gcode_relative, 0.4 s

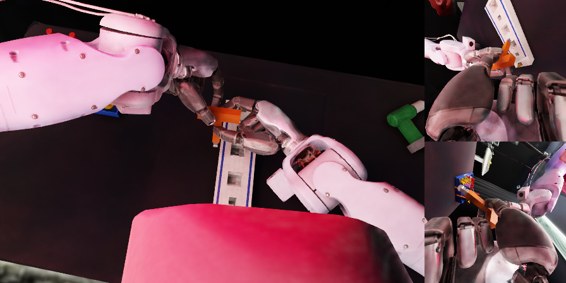R 420 59 193, -6 96 -28, -91 6 40, 10, tips -46 -80 195, -45 -98 196, -28 -75 101, -8 -76 93, 11 -84 84. L 431 69 217, -37 -32 -87, 92 1 -40, 27, tips -48 77 195, -46 113 194, -28 79 96, -7 80 91, 13 87 82. Camera 172 37 790, 34 4 -94, 13 -99 0

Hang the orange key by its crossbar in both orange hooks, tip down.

T1 G91 G1 X-0.1 Y0.3 Z0.5 A0.0 B0.0 C0.0 S0.0
T2 G91 G1 X-0.3 Y-0.7 Z-0.2 A0.0 B0.0 C0.0 S0.0
T2 M100 (thumb) 3.1 6.3 -2.6
T2 M100 (index) 2.5 -7.1 -2.7
